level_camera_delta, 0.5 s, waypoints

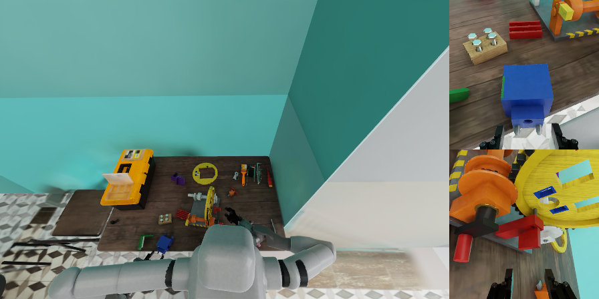R 0 1110 390, -62 43 65, 5 -81 58, 40. L -408 1151 153, 32 50 81, 93 0 -36, 59. Camera 1192, -1 77 64, 100 1 0

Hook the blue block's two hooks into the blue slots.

R500500500500500500499 L509513522500500500501
